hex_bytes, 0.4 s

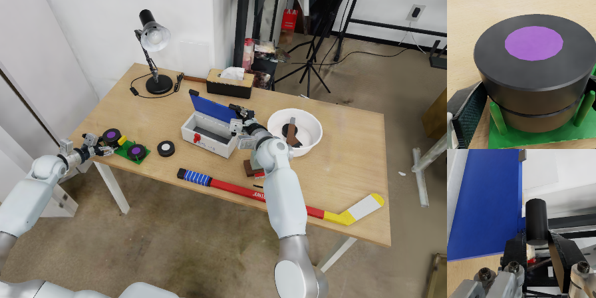R 54 727 752, -32 23 92, 16 -94 29, 20. L -488 927 760, 48 41 78, 85 1 -52, 76. Camera 952, 0 79 61, 100 0 0

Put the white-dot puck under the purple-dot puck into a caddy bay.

800800800800800800FFF78280B838800800800A58
